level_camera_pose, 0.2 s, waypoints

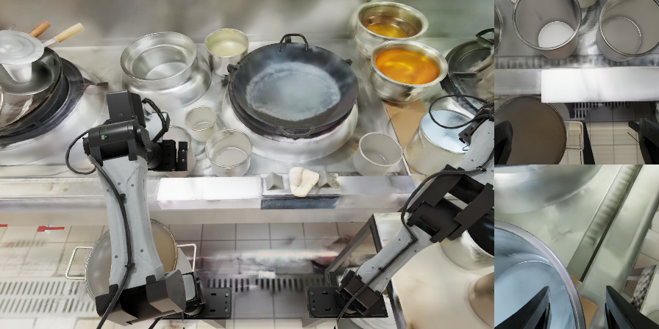R 652 649 485, 55 78 31, 48 1 -88, 44. L -217 550 385, 0 88 47, 100 0 0, 98. Camera 859, -2 83 56, 100 3 0
R663662371555578531548501412044 L446638346500588547600500500098

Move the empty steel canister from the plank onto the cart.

R662665371552580530550500414042
